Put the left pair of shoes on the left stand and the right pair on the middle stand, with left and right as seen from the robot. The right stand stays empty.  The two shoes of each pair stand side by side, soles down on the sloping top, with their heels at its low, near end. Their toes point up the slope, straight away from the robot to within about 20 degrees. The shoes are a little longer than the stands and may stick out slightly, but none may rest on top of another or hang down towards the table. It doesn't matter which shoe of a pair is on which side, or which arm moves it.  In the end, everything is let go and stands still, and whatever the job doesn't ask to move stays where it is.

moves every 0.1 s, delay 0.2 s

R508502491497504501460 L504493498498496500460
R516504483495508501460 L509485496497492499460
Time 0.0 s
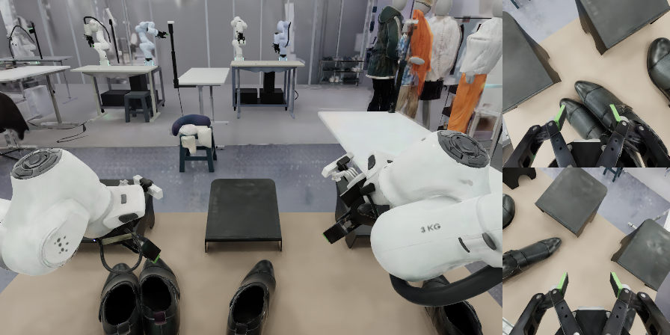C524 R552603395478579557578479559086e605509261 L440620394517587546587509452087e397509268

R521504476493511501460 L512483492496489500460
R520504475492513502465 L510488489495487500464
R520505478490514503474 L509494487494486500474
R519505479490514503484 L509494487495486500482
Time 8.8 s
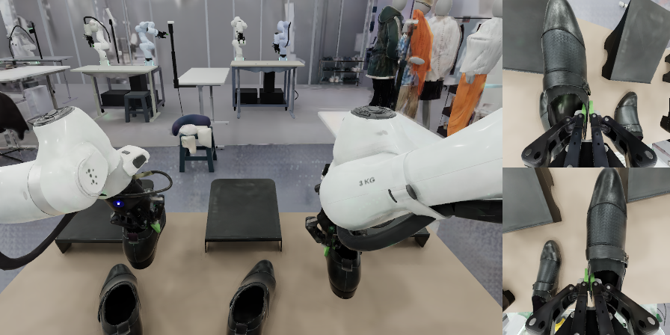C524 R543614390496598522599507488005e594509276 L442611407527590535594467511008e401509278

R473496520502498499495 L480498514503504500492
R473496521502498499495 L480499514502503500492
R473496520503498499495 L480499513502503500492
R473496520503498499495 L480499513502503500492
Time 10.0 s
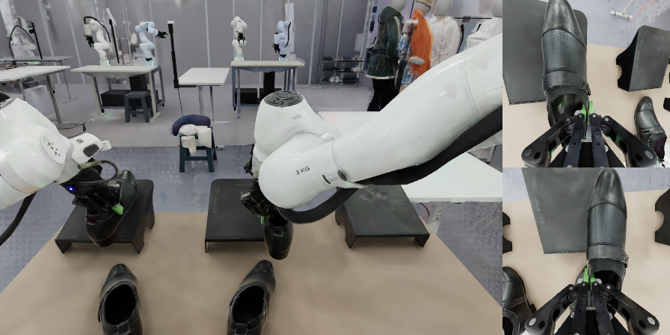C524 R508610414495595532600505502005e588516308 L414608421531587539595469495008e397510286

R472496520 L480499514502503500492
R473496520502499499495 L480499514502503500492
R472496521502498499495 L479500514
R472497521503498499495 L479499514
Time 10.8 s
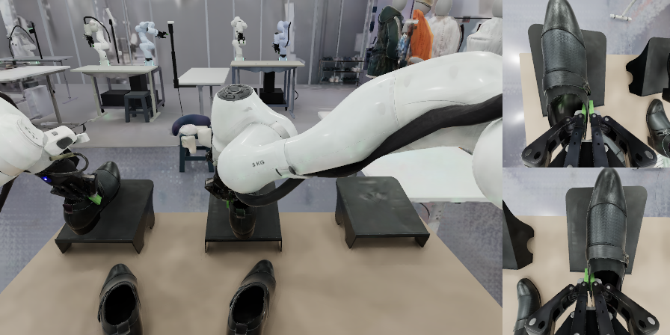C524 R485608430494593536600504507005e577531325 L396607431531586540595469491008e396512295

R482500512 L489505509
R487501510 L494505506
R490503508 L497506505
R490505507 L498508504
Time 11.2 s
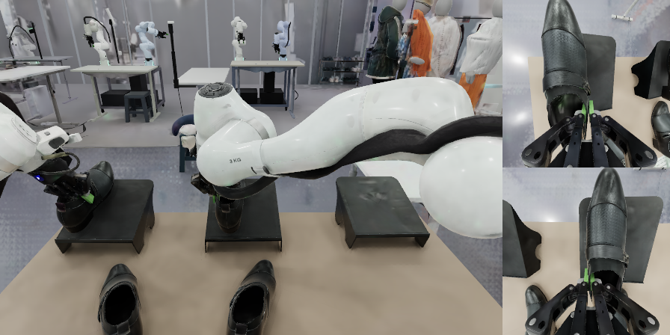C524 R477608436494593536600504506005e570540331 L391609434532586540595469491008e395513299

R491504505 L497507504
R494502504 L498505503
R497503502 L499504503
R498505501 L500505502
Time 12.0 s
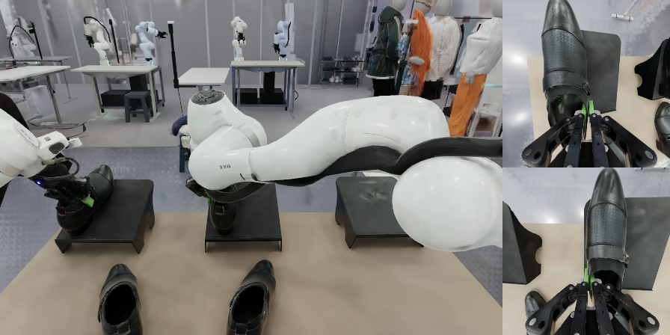C524 R474613439494593536600504507005e566546333 L390613435532586540595469491008e395514302

R498501499 L500502502
R498501499 L500502502
hold
hold
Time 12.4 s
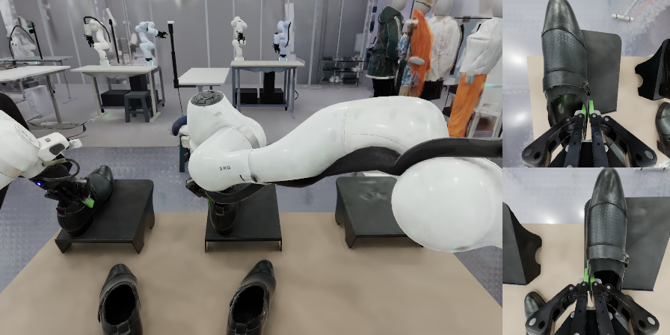C524 R473613439494593536600503506005e566546333 L390613435532586540595469491008e396514302

hold
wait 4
R500500500500500500525 L500499500500500500516
R500499499500500500525 L500499499500500500516
R500499499500500500524 L500499499500500500516
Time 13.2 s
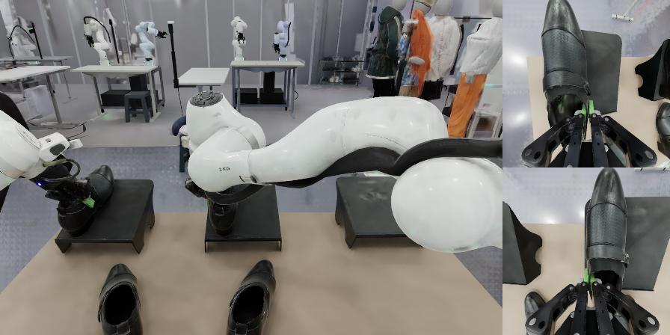C524 R473613438494593536600504507010e566546333 L390613436532586540595469491012e396514302

R502498500500500500515 L500500498500500500507
R503487497500500500506 L495490493499498506500
R503477492 L490479487499495512500
R503471484498501499500 L492469484497493509500
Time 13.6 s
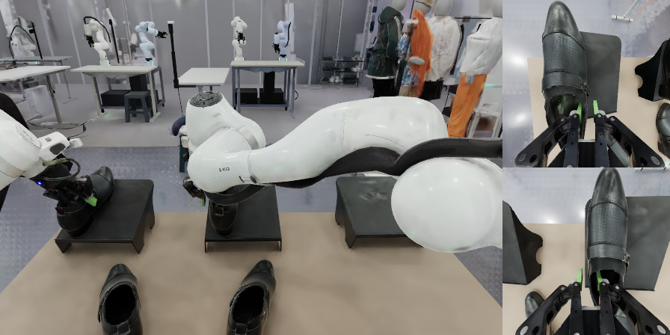C524 R473612438494593537600504506030e566545332 L389612436529587541596472491024e395514300

R503473482497502499500 L494469483496493504500
R503478479497503499510 L501476482494492502516
R504480476497504499510 L511478479493490503516
R507486471497505498508 L520490474493491503514
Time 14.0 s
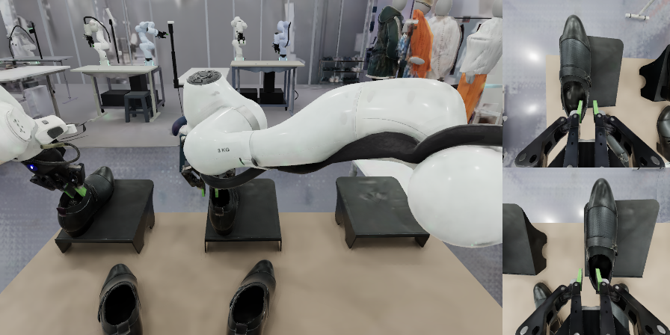C524 R475600430496594534600503503036e568538328 L388598428516591538598480505030e395511289

R509490470497505498500 L520499473494492503505
R511499469496504499500 L520507472496493502500
R513503470496504499500 L521507472497494503500
R515507471497504499500 L520509472497494502500
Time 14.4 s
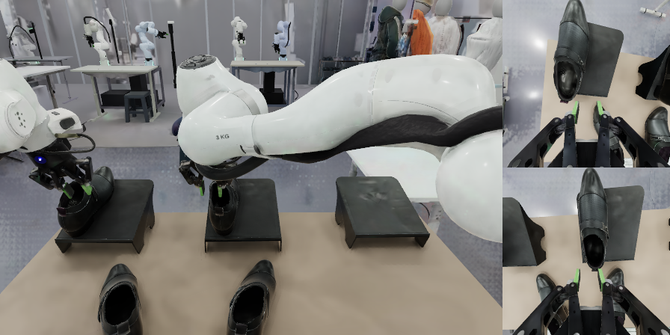C524 R477596420500595530600501497040e570532322 L396597419511594533597483516040e395510282

R513508471498504500500 L520510472497494502500
R513510471498503500500 L519511473497495502500
R514511473498503499500 L520510473497496502500
R513512473498503499500 L519510473497496502500
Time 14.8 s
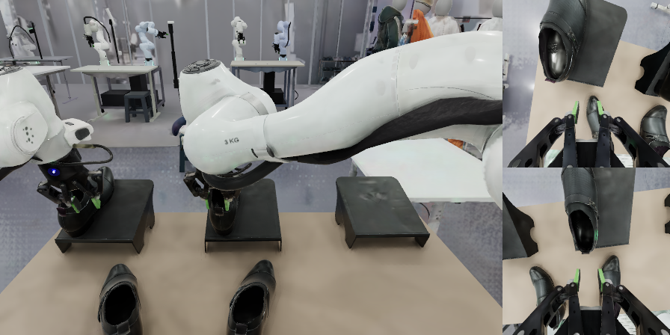C524 R484600407503597526600499490040e575524315 L407602407506596529596487525040e396509273

R512512472498503500500 L519510473497495502500
R514510472498503500500 L519509472498495502500
R514510472498503500500 L520509472498496502500
R513510472498502500500 L519508472498496502500
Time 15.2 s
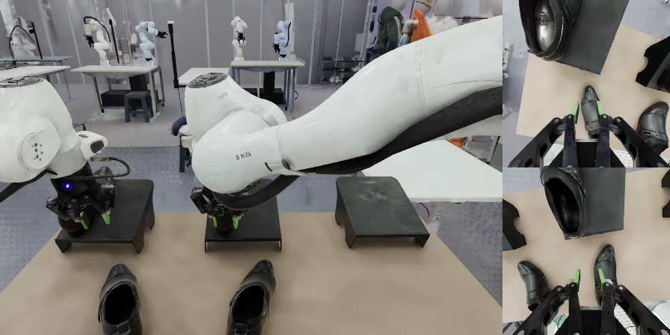C524 R489604397505597523599498486040e579519308 L415605398503597525594489531040e397509268

R513510472498502500500 L519508472498496502500
R513508472498503500500 L519508472498497502500
R512508471499502499500 L519508472498497501500
R512508471499502499500 L519507473498496501500
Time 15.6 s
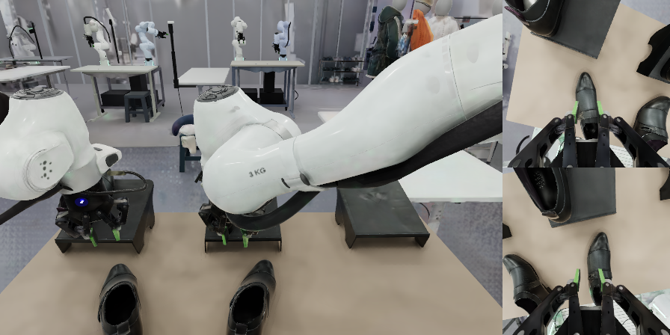C524 R495609384507598519598496482040e583514299 L425609386500598522593491536040e398510260

R513508470499502500500 L519507472498496501500
R513507471499502500500 L519508472498497502500
R513507471499502500500 L520509472499498501500
R506504483 L511505484
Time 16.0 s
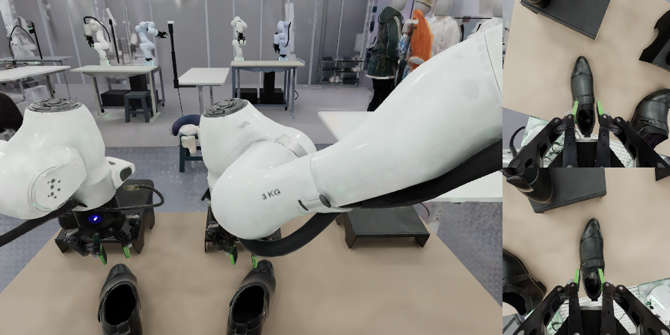C524 R500612374509598517598495479040e585512292 L433612376499598520592493540040e398511255

R505503486 L508505486499498501500
R506504484499500500500 L509506486
R508505480 L513507482
R504502488 L506503489
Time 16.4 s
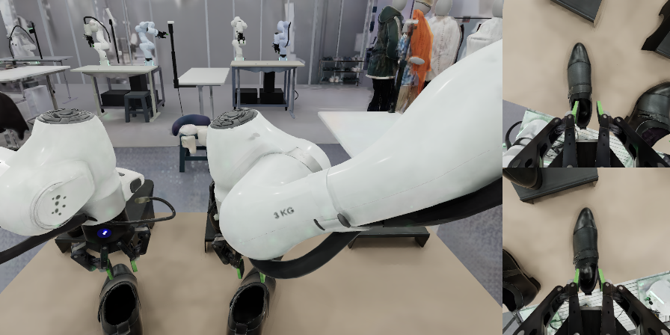C524 R504614365509598516597495478040e587510285 L440615369498598518591495541040e398512251

R503502493 L502503492
R504503493 L504504492
R504503491 L506504491
R503502491 L504503493
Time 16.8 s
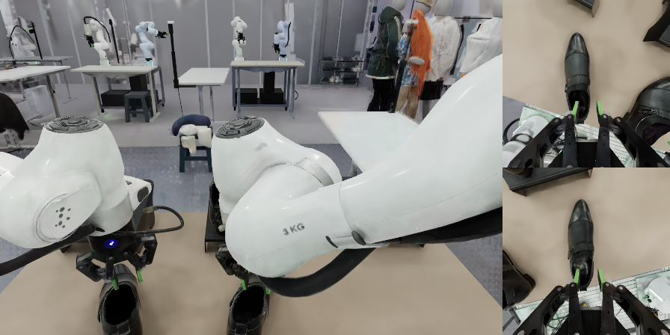C524 R505615362509598516597495478040e589510282 L442616365498598518591495542040e397513250

R502502492 L503503494
R503502494 L503503494
R503501493500501500500 L503502494
R502501493 L503503494
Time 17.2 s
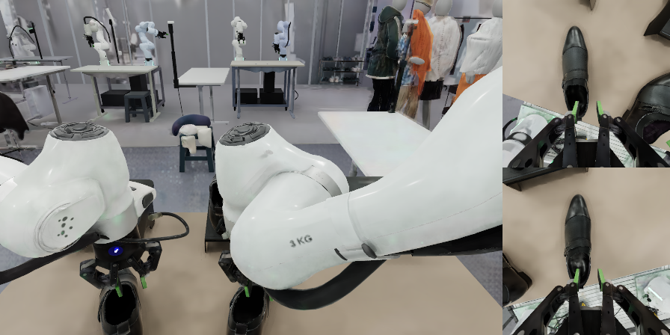C524 R507616359509598516597495478040e589509279 L444617363498598518591495542040e397513249

R501501496 L501502495
L499501498
L498500499
L498501499
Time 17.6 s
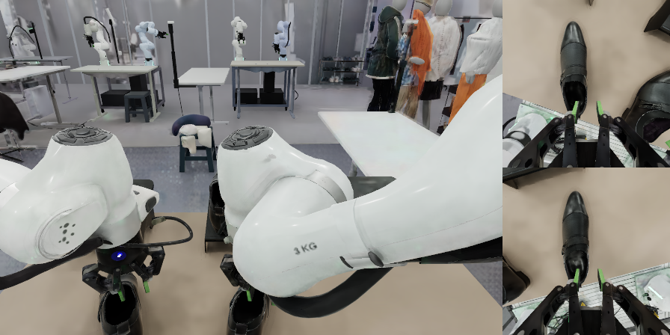C524 R507617358509598516597495477040e590509278 L445617362498598518591494542040e397513248

L498501499
L498501500
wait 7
R500511500 L498511502500499500500
R501523501 L496522503500498500500
R501529503 L498528505
R501525506 L500524506
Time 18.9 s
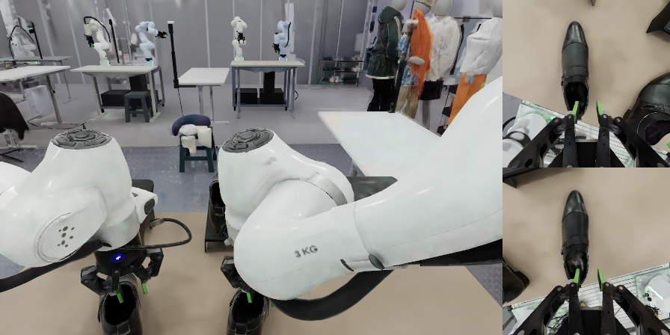C524 R508622358509598516597495477040e589509280 L444623362497598518590495543040e398513251

R501518505 L501518505
R501517503 L500517504
R500515503 L501515503
R500514504 L500514503
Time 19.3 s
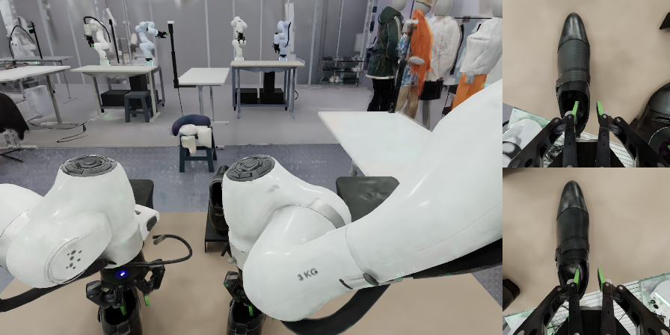C524 R509629359509598516597495477040e587510284 L444630364497598518590495543040e401511256

R500510503500500500460 L500509503500500500460
R500507502500500500460 L500506502500500500460
R500503501500500500462 L501502501500500500463
R499501501500500500472 L501502501500500500472
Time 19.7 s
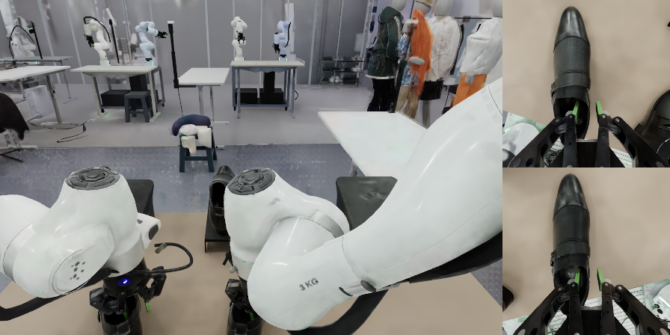C524 R509634360509598515597495477023e587511287 L443634364497598518590495543024e402510260

R499501501500500500481 L500501501500500500481
R499501501500500500490 L500501500500500500490
R500492501500500500494 L499491501500500500494
R501482502500500500494 L499482502500500500494
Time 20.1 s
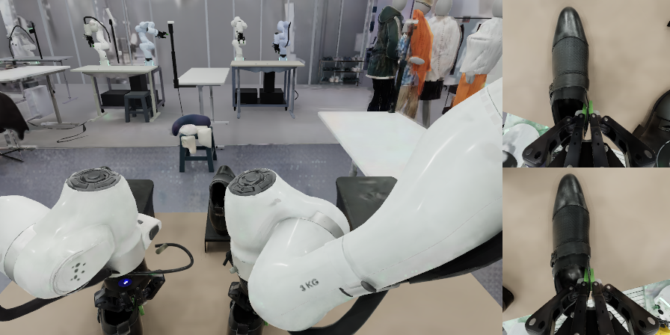C524 R509634360509598516597495477005e587510286 L443634365497598519590495543006e402511259

R503470508500499500494 L496471507500501500495
R506466512501498499495 L494468511
R508472520503497499495 L491473518502504500495
R508478524504496499495 L491477523503506500495
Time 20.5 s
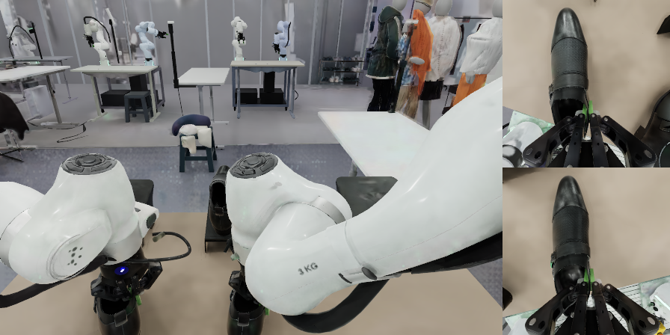C524 R510624363509598516598495479005e588510284 L442625367497598519590495543006e401511256

R505488516503498500495 L494487515502504500495
R501495505 L499495505
R499499497
R499498499 L502498501
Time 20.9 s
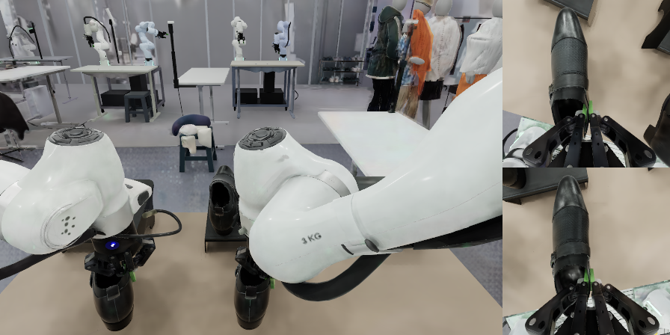C524 R512619369509598520598495482005e589510282 L439620373497598522592494538006e400511256

R500497500 L501498502
L501498501
hold
hold
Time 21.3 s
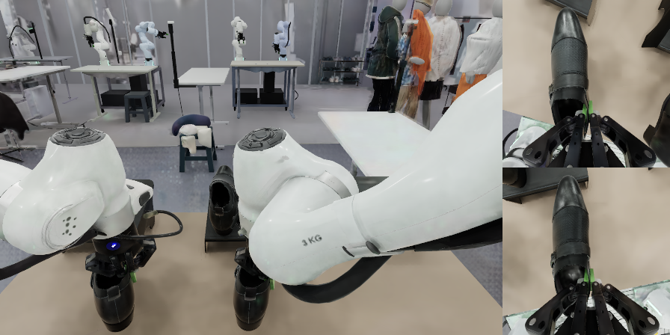C524 R512619369508598520598496481005e590509282 L439619373498598522592494538006e400511256

hold
R502494511501499500495 L497494510501502501495
R505489522501498499495 L493489520503504501495
R506488532503498499495 L491489529504505501495
R505493532503497499495 L491493530504506501495
R504496532504496500495 L492495530504507501495
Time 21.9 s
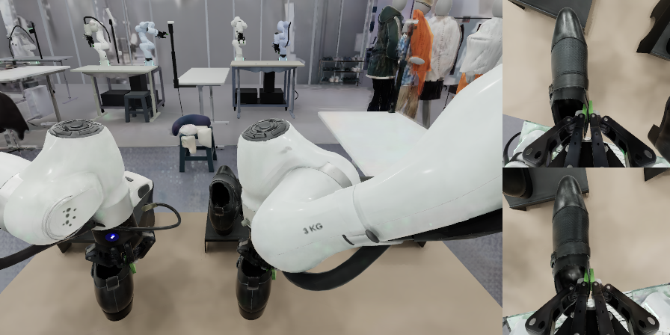C524 R514615378508597523599496484005e590510284 L436615381498596526595494531006e400511260

R506495533504497500495 L491494530504508501495
R506495534504497500495 L491495530504508501495
R505496532504496499495 L493496530505508501495
R506496533505496499495 L493496531505508501495
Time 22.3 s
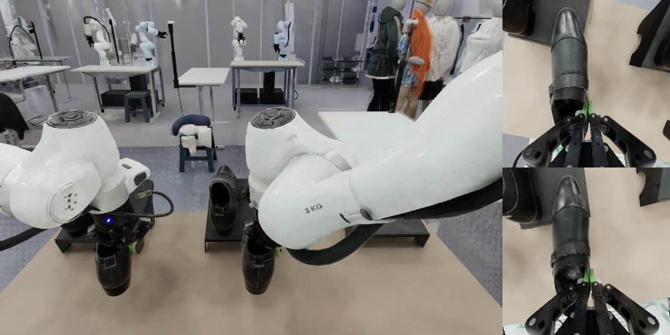C524 R516613390507596529599496488005e589510289 L433613392499595531597494521006e400510266

R507496533505496500495 L492495530505508501495
R506496533504496500495 L491494530504507501495
R506497533504496500495 L492495530504507501495
R504496533504497500495 L492495530504506501495
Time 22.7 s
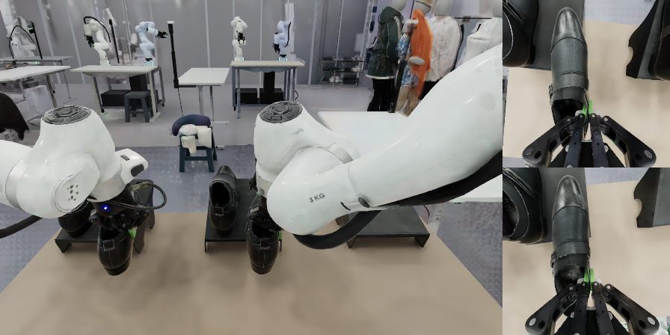C524 R519611403506593535600497493005e589512294 L429611404502593538599494510006e400509274

R503496533504497500495 L492495531504505501495
R502496534504497499495 L491495530503505501495
R501496535504497500495 L492495530502505500495
R500498534503498500495 L492496530502503500495
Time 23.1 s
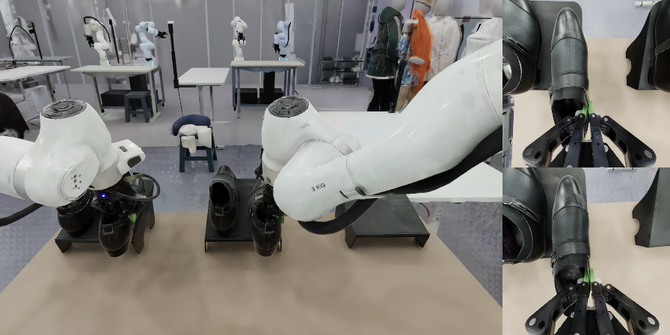C524 R521608416504591541600496497005e589514301 L425609417503591542600496501006e400510282

R500497534502498500495 L492496530502502500495
R498499532 L493498529
R499500528 L493499525
R499501522 L495499519
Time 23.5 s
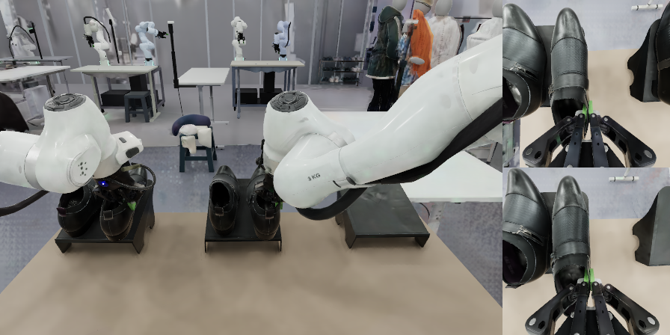C524 R521607431503590544600497500005e588517310 L421608430504590544600497498006e401511292

R498504516 L497502513
R499507512 L498505510
R499508511 L499507508
R499506510 L499504508
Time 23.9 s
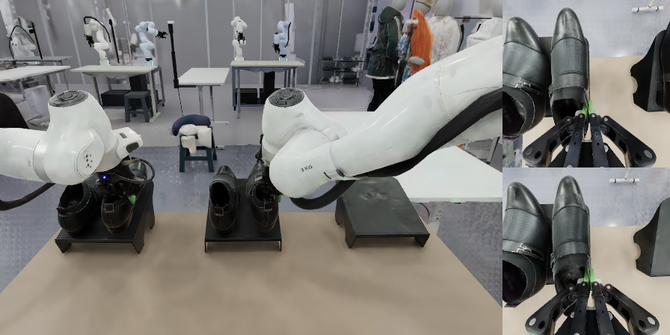C524 R520609437503590543600497500005e587521316 L419610435504590544600497498006e401513297

R498504508 L499502505
R499506504 L499504503
R499507503 L500506502
R499508503 L500506502
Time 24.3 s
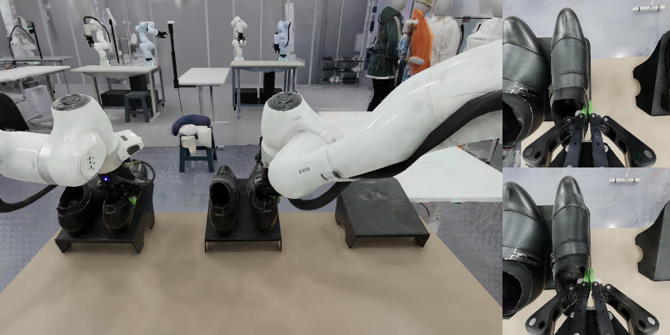C524 R520611439503590543600497500005e586522318 L419612437504590544600497498006e401513300

R499507503 L501505501
R499504502 L501502501
R499501502
hold
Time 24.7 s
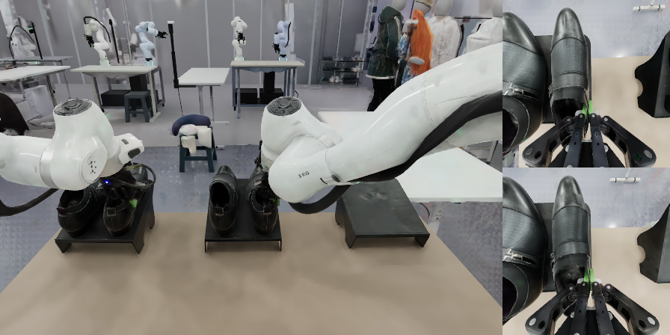C524 R520613439503590543600497500005e586523319 L419613437504590544600497498006e402514301

hold
hold
hold
hold
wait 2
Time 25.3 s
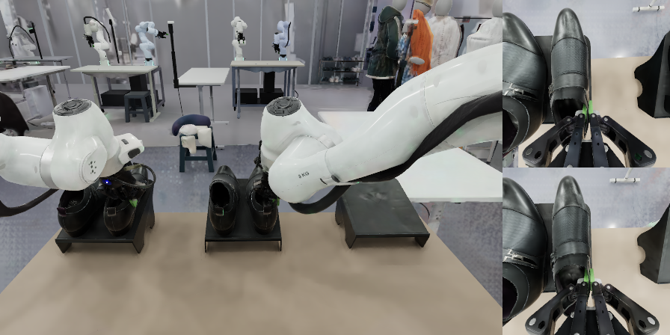C524 R520613440503590544600497500005e586523319 L419613437504590544600497498006e402514301

R500501500500500500525 L500500499500500500525
R500500499500500500525 L500499499500500500525
R500500499500500500524 L500499499500500500523
R501500498500500499515 L499500498499500500515
R500488492500500499506 L498487492499500500506
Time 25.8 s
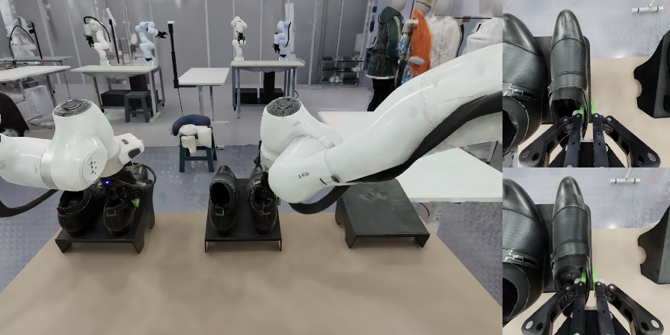C524 R520613440503590544600497500023e586522319 L419613438504590544600497497024e401514300

R500475486 L497474486
R499459478499500500540 L497459479500500500540
R500455475499500500540 L497456475499500500540
R500458476499500500540 L497458476499500500540
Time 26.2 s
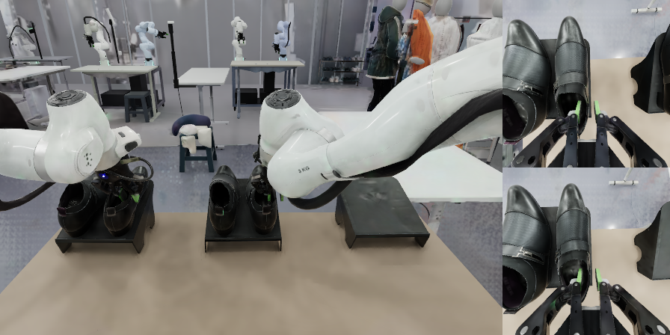C524 R519603435504590544600496500032e587520314 L419604433504589545600496497032e401512294

R500461477499499500540 L497460478499500500540
R499480487499499500537 L498479487499500500538
R501495495499500500528 L499495495499500500529
R501506501499500500519 L500504501500500500521
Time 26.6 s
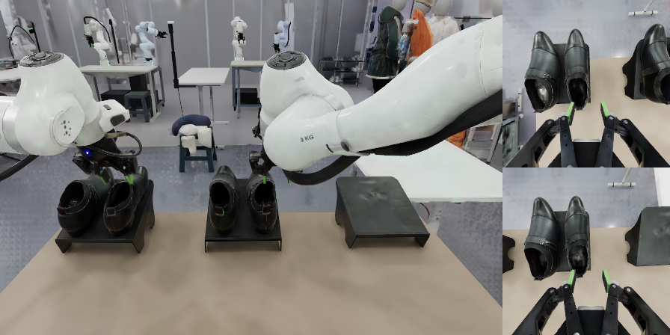C524 R519588427503590544600496500072e588515305 L418588425505590544600496497071e399510282

R500501501500500500510 L500501501500500500512
R500498499
L499499498
hold
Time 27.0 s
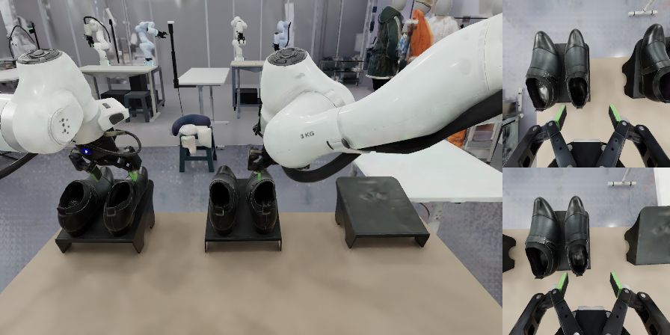C524 R519589428503590544600496500086e588515304 L418589426505590544600496497087e399509281

hold
hold
hold
hold
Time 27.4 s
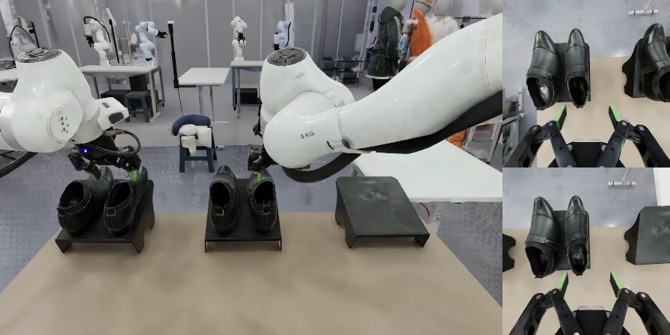C524 R519589427504590544600496500086e588515304 L418589425505590544600496497087e399509281

hold
hold
hold
hold
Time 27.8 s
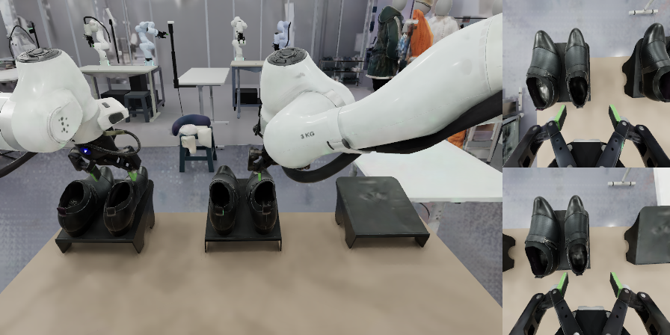C524 R519589427504590544600496500086e588515304 L418589425505590544600496497087e399509281

hold
hold
hold
hold
